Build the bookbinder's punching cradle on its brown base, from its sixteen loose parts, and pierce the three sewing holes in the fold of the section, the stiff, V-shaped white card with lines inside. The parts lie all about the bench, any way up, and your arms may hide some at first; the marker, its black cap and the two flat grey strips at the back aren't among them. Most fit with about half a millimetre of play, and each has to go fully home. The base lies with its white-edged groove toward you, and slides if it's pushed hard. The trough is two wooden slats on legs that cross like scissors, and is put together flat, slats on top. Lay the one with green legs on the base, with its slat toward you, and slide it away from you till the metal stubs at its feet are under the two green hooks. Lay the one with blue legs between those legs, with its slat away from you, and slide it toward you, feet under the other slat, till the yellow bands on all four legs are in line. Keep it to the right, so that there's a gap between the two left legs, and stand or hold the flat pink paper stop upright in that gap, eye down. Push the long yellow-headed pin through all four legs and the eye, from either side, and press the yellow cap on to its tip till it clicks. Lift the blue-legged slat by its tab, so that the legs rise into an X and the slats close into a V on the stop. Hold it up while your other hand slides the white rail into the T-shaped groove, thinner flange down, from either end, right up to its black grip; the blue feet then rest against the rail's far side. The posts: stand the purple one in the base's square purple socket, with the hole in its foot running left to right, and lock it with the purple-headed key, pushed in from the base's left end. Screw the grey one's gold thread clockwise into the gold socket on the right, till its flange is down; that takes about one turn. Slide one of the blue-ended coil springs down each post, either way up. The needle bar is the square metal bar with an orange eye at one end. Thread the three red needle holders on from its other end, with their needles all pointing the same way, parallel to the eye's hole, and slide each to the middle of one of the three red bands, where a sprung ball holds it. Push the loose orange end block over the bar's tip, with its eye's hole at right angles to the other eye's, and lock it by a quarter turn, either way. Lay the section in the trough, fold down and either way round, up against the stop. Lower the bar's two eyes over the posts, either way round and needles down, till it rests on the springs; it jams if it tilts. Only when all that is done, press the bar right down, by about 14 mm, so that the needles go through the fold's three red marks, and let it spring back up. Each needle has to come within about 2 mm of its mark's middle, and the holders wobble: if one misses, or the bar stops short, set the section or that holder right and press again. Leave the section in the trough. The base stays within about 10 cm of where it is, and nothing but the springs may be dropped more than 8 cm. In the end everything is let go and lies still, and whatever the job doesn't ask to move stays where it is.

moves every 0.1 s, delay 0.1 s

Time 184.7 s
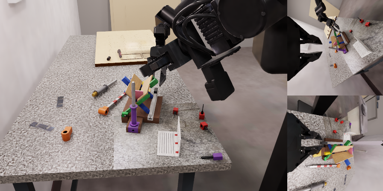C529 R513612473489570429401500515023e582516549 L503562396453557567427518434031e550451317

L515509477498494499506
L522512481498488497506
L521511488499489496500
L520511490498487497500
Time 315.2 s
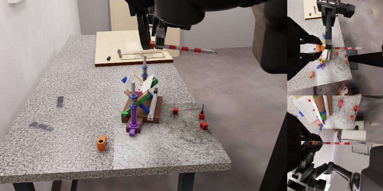C529 R513559438494525403510404474010e561487542 L502559440516596525495526404033e512506343

L500500500500500500505
hold
hold
hold
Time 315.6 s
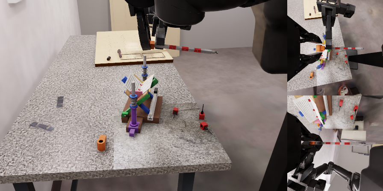C529 R513559438495525403510404474010e561487542 L502559440516596525495526404041e512506343

hold
L498489497
L496478494
L493472493
L492472493
R490500512498504499491 L494483496
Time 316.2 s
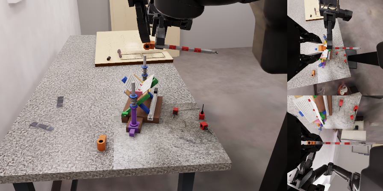C529 R513559438495525403510404474010e561488542 L502551438517595524495526404041e512503343

R481500524496508499491 L496494499e500488498
R476501530495510499491 Le500488498
R487502518497506499491 L498500498
R486503518497506499491 L498499498
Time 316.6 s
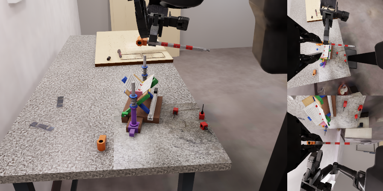C529 R506559446486520403507403479010e564489544 L501548438516595525495526404041e512499342

R481501524496507499491
R477503531496509499491
R486503519497506499491e506510504
R487504519497506499491e505511504 L509509498497501497500e499495501
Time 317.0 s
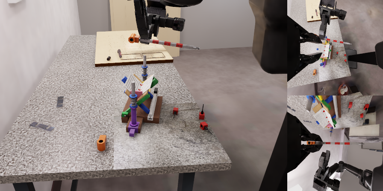C529 R499559455477515404505402483010e565492545 L500548438516596525495526404041e512498342

R481502524496507499491 L519517496495502494500e498497504
R476503530495509499491 L522521495494503494500
R486502518497506500491 L514513498496503497500
R487504517498505499491 L516518499497502497500
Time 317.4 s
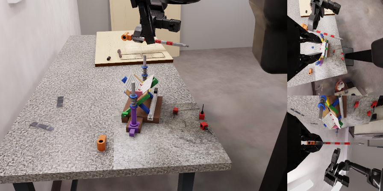C529 R492560464468510406502401489010e566495545 L506554436523596519494521402041e512498343

R481502524496507499491 L520525499497502496500
R477504529496508499491 L525531497496503495500
R487504517497505499491 L517520499497502496500
R487504517497506500491e501511500 L517520499497502497500
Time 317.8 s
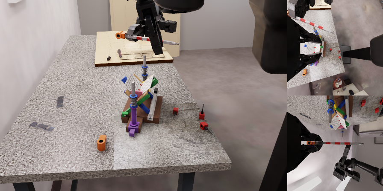C529 R485560474459506409501400493010e565498545 L513563435528595514492517402041e511502344

R482504523495508500491e500514499 L519526499497502496500e499507504
R477505530495510499491 L525532498497502495500
R486505517497506499491 L516520498497501497500
R496502504 L516520499497502497500
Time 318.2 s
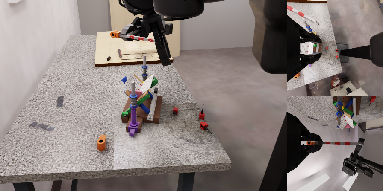C529 R478562483450501414500400499010e565502544 L520572435533594510491513401041e511505346

L519526500497502497500
L524532498497502496500
L516520498498501497500
L516520499498502497500
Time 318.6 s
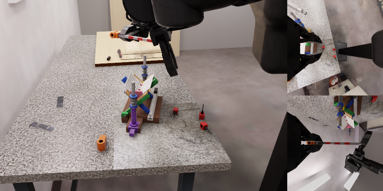C529 R478562483449501414500400499010e565502544 L527581434536593506489510401041e511509348

L519526500497502496500
L524532498496502495500
L516521499498501497500e503518505
L516521499498501497500e504519505
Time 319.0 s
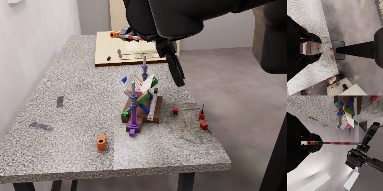C529 R478562483449500414500400500010e564502544 L533591434540591501487507401041e512514351

L519526499497501496500
L522529498496502496500
L516520499498502497500
L513516500498501497500
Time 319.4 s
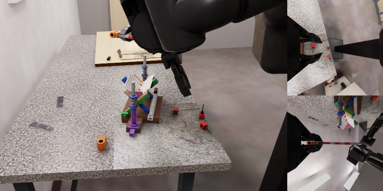C529 R478562483449500414500400500010e564502544 L540600433544590497485504401041e513521354

L511517499498501498500
L512516499498501498500
L510513499499501498500
L508510500499501498500
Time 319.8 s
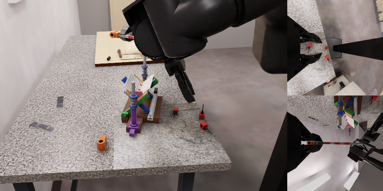C529 R477562483449500414500400500010e564502544 L543606433546588495484502401041e514524356

L507509500
L506507500499501499500
L506507499
L506507500499501498500e504509503
